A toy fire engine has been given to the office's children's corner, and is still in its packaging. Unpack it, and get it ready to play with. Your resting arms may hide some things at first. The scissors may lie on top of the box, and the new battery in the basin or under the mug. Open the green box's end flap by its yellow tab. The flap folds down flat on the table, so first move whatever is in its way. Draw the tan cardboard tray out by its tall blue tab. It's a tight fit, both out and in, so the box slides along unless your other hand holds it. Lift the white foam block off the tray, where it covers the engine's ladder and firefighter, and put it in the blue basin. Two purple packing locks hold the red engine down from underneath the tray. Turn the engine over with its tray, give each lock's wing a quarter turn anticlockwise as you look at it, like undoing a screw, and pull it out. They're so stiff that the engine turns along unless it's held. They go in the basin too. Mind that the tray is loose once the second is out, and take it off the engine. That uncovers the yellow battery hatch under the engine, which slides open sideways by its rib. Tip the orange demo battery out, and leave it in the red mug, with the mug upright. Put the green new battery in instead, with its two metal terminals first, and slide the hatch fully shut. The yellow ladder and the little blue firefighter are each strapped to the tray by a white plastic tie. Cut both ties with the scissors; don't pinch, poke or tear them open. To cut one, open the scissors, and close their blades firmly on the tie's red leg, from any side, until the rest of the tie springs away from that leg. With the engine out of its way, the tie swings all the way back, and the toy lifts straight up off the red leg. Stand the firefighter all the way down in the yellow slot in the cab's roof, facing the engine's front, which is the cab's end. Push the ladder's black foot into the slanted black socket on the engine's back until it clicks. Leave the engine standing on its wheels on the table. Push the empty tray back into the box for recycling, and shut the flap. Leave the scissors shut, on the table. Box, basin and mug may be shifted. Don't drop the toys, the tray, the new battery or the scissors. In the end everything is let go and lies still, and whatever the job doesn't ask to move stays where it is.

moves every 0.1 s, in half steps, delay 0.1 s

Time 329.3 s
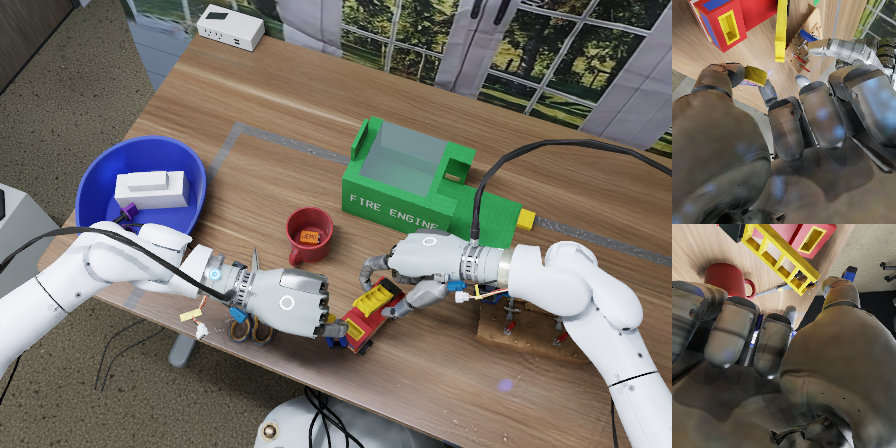C562 R518716330456587480552507415037e597678242 L497718323544584532590458487016e385667280

R523508468490528520500 L528484507526528508490
R526512467490528519500 L525488504526528508490
R528516466490526519500 L525492504527530505490
R527516469490526519500 L522500501525528506490
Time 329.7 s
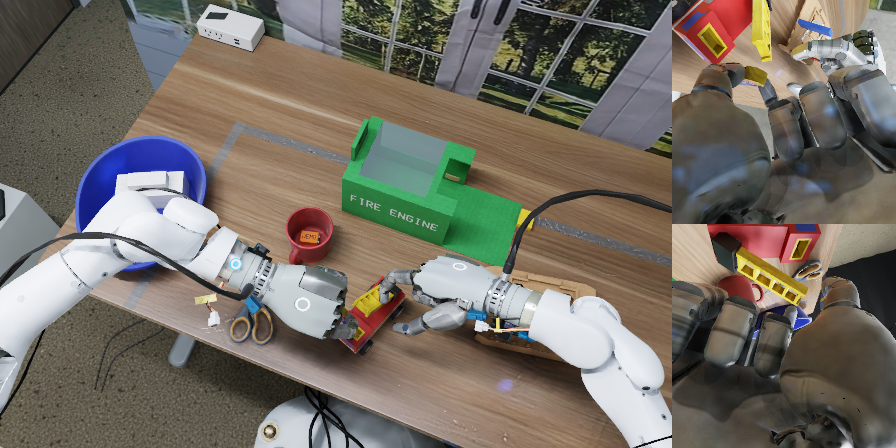C562 R524718325441579484533506406037e602680226 L501717325546580539587468462016e390667288

R524516472488524515500 L520502497523524505490
R514512480491516512500 L515502495516518503490
R505502490498506505500 L514506497518520504490
R499498498 L513512500521522505490e508482523
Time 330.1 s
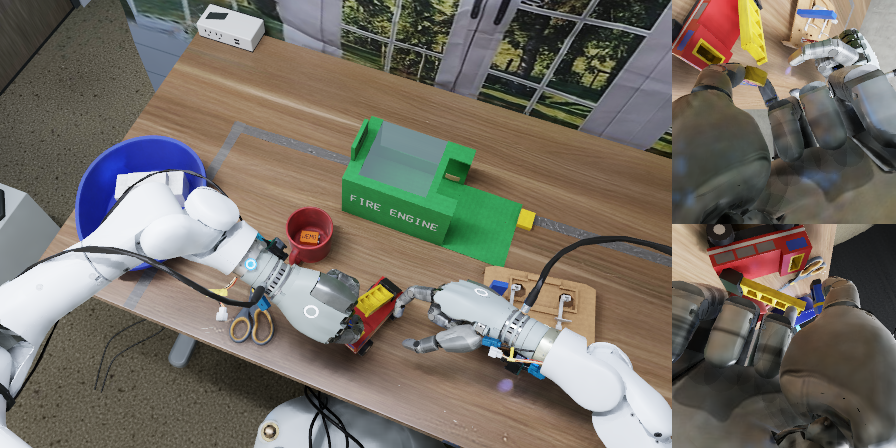C562 R527721320433573487522502402037e604681216 L503719326548575544582479447016e393666293

R501494504 L513508495515518501490e504482518
R501496504 L507510495511514502490
R501496504 L505512496511512502490
R501496504 L507512495511512502490
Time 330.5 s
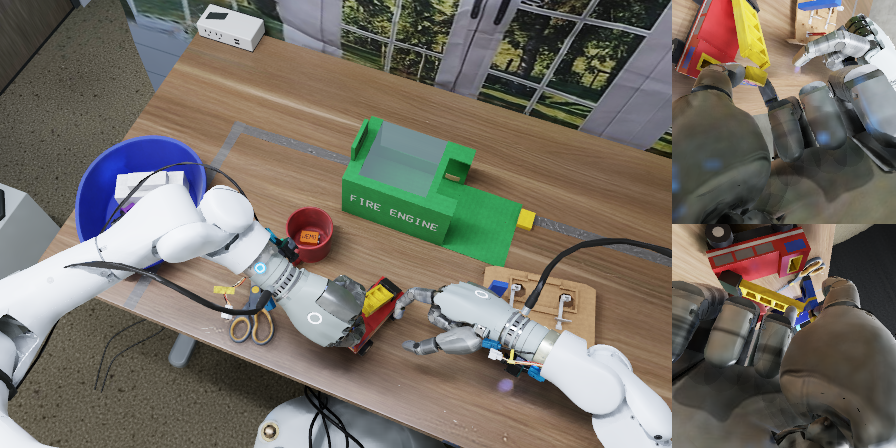C562 R527721320433573487522502402037e604681216 L505722327552572547576487437016e394664296

R501496504 L507512495511514502490
R499496503 L507510495511512500490e500482513
R499496503 L506504494504506501490e497482510
L500502494
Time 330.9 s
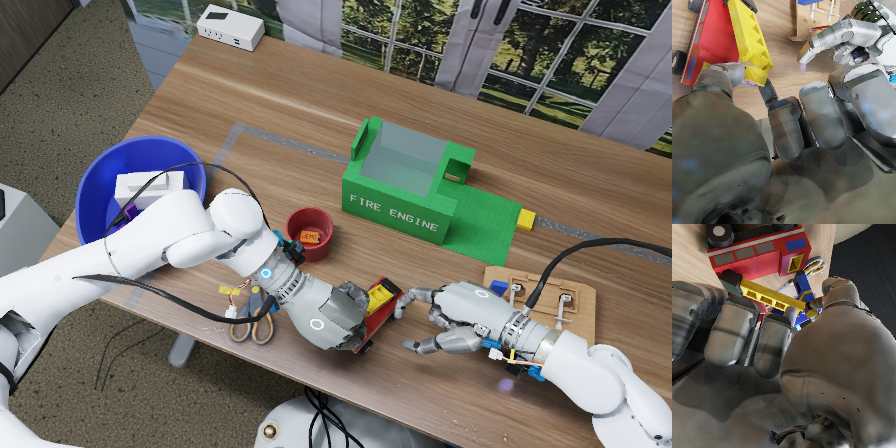C562 R527721320433573487521502402038e604681216 L506724327554569548572492431016e395663297

L501498496
L501500496
L500500494
L500500494
L500500494
L500500494
L500500494
hold
